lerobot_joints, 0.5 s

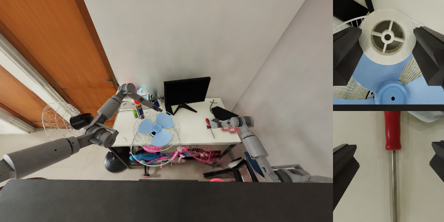R joints 110 -85 -76 -72 6 64 -4, 650 -389 71, 47 -1 -88, 13 -99 8, 65. L joints 35 102 -97 -45 -26 70 28, 734 80 209, 22 -60 -77, -77 -59 24, 44. Torso joints 90. Base. Camera 106 2 929, 64 2 -76, 1 -100 -1
{"right_j1.pos": 109.5, "right_j2.pos": -85.3, "right_j3.pos": -76.2, "right_j4.pos": -72.3, "right_j5.pos": 5.5, "right_j6.pos": 64.1, "right_j7.pos": -4.2, "right_grip.pos": 87, "left_j1.pos": 35.0, "left_j2.pos": 101.7, "left_j3.pos": -96.5, "left_j4.pos": -45.2, "left_j5.pos": -25.6, "left_j6.pos": 69.9, "left_j7.pos": 28.3, "left_grip.pos": 59, "t1.pos": 89.9, "forward.pos": 0.0, "left.pos": 0.0, "turn_left.pos": 0.0}

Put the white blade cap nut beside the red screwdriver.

{"right_j1.pos": 109.7, "right_j2.pos": -85.6, "right_j3.pos": -76.6, "right_j4.pos": -72.3, "right_j5.pos": 5.2, "right_j6.pos": 63.9, "right_j7.pos": -4.7, "right_grip.pos": 88, "left_j1.pos": 31.1, "left_j2.pos": 104.0, "left_j3.pos": -96.6, "left_j4.pos": -42.7, "left_j5.pos": -28.6, "left_j6.pos": 66.9, "left_j7.pos": 27.5, "left_grip.pos": 0, "t1.pos": 89.9, "forward.pos": 0.0, "left.pos": 0.0, "turn_left.pos": -0.1}
